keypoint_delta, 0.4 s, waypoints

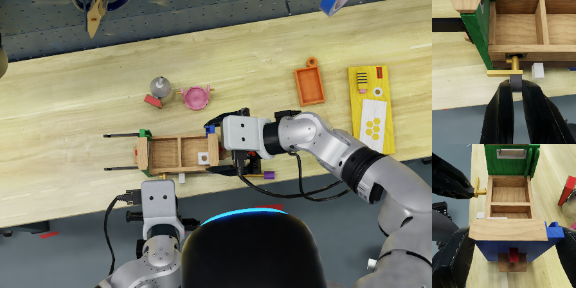R -7 936 152, -86 50 -4, -5 0 100, 66. L -84 972 83, -5 72 70, 100 1 6, 9. Camera 1029, 0 99 17, 100 0 0

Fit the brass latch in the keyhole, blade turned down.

R513515495507513540514518459 L499500510493500497512501499
